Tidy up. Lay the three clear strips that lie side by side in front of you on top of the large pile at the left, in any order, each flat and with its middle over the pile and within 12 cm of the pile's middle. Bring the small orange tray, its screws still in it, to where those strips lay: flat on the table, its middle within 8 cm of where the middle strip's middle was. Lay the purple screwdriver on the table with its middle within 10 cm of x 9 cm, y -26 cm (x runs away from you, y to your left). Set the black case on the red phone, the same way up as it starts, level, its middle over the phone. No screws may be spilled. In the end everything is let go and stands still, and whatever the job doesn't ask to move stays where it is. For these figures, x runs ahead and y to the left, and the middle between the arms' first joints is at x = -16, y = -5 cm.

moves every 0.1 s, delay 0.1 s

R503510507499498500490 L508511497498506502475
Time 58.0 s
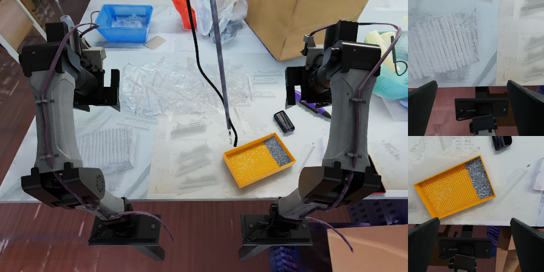C557 R572634366502588547600497502087 L428633362500586550600500500087

R506519515498497500490 L517522494497511503475
R507526520497495500494 L523529491497516504486
R508527521497494500500 L525526488498518505500
R507524519498493500500 L524523487499519506500
R506521518499493500500 L523524488499519506500
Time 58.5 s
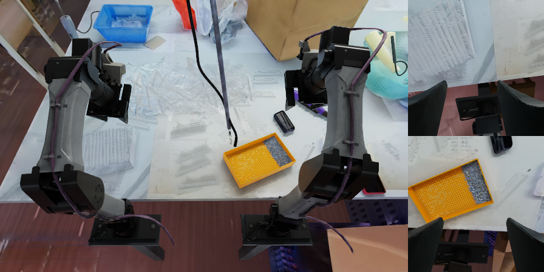C557 R574644373500590543600497506078 L436647359506591542598502481062

R505519516499493500500 L521525489499518506500
R504517515499494500500 L521525490499517506500
R504516514499494500500 L521524490499517506500
R504515514500495501500 L520524490499517505500
R505515514500495501500 L520523490499517505500
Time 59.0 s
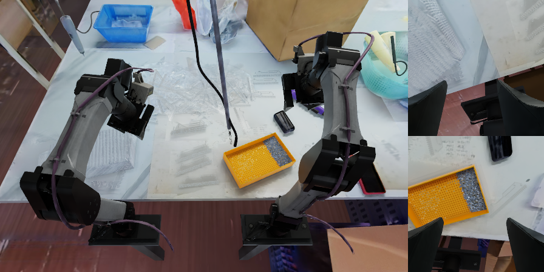C557 R576651378499591540599496511078 L446660354509594534590506458062

R504515513499495501500 L520522491500517505500
R504514513499495501500 L520519491500516504500
R504514513500495501500 L520517491500515504500
R504513512500495500500 L521515492500515504500
R503513511500495500500 L521514492499515504500
